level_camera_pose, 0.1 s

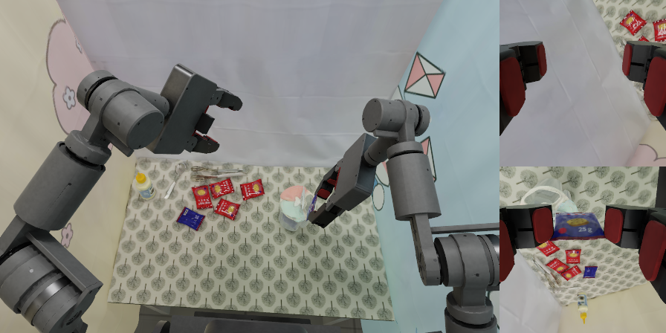R 218 955 397, -25 97 -1, -34 -9 -94, 47. L -70 726 542, 32 82 48, -54 57 -62, 106. Camera 1261, 0 87 49, 100 0 0
R554739349475597499466491406047 L482682385532582548446557438106

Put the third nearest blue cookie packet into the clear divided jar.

R556740351478598503470496405037 L483681385532582548446558438106
